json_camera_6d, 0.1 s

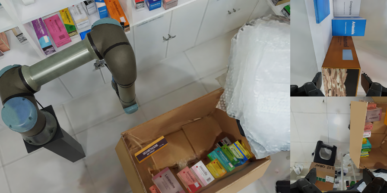R 201 439 609, 44 12 89, -45 -83 33, 88. L -118 -365 1435, 1 -91 41, 0 -41 -91, 75. Camera 1853, 0 -35 -93
{"right": {"position": [0.201, 0.439, 0.609], "rotation": [-0.782, 0.543, 0.307, -0.447, -0.831, 0.331], "gripper": 0.088}, "left": {"position": [-0.118, -0.365, 1.435], "rotation": [-1.000, -0.008, 0.007, -0.003, -0.410, -0.912], "gripper": 0.075}}

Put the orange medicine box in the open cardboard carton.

{"right": {"position": [0.201, 0.439, 0.609], "rotation": [-0.782, 0.543, 0.307, -0.447, -0.831, 0.331], "gripper": 0.088}, "left": {"position": [-0.120, -0.367, 1.436], "rotation": [-1.000, -0.031, 0.005, 0.006, -0.349, -0.937], "gripper": 0.034}}
